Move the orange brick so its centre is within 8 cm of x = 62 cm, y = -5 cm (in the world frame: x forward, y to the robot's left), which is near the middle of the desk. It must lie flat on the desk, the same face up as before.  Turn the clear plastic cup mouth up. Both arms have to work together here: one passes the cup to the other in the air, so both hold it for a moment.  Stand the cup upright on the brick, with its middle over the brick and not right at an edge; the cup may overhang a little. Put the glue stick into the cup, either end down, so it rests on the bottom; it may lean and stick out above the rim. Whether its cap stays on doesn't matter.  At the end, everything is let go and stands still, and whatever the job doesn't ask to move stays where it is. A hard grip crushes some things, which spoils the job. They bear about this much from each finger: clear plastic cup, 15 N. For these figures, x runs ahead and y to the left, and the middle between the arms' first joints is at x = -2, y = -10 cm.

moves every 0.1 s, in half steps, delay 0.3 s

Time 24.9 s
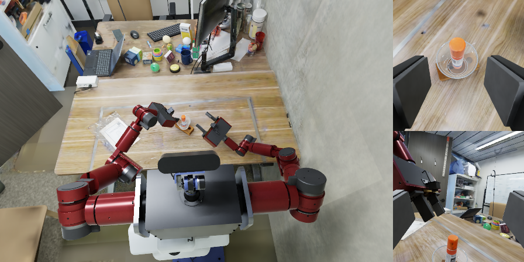C560 R499765425425461553561489578078e601753362 L461779437552577538559500420047e397751354

hold
hold
hold
hold
hold
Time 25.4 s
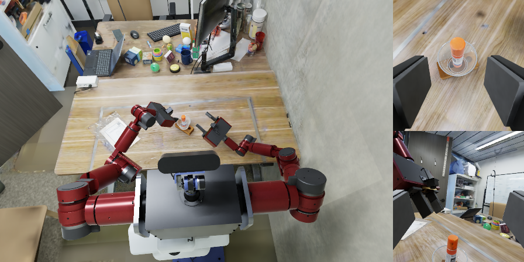C560 R499765425425461553561489578078e601753362 L460777436552577538560500420047e396751354

hold
hold
hold
hold
hold
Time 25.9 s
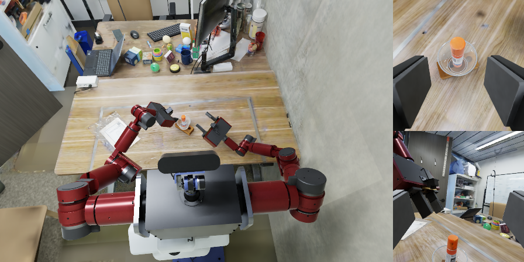C560 R499765425425461553561489578078e601753362 L460778436552577538560500420047e396751354

hold
hold
hold
hold
hold
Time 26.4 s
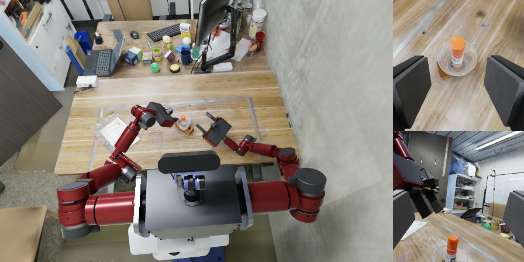C560 R499765425425461553561489578078e601753362 L460778436552577538560500420047e396751354

done
